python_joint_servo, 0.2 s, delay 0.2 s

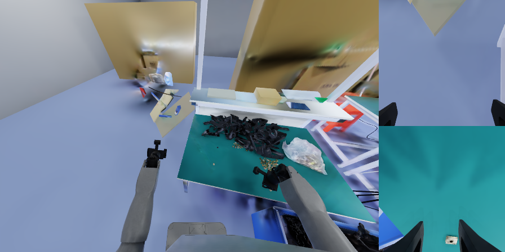R joints 18 -30 -9 105 58 -39 89, 360 -433 46, 0 0 -100, 78 -63 0, 33. L joints -6 9 1 -97 -1 40 0, 595 305 83, 78 11 -62, 1 -99 -17, 89. Torso joints -275. Base. Camera 157 60 817, 69 0 -72, 0 -100 0
right.servo_j([0.316, -0.523, -0.151, 1.827, 1.018, -0.681, 1.545])
right.gripper.move(0.033)
left.servo_j([-0.101, 0.155, 0.018, -1.696, -0.012, 0.706, -0.006])
left.gripper.move(0.089)
torso.move(-0.275)
base.move(0.000, 0.000, 0.000)

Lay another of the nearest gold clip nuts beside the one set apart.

right.servo_j([0.369, -0.550, -0.213, 1.809, 0.946, -0.652, 1.502])
right.gripper.move(0.034)
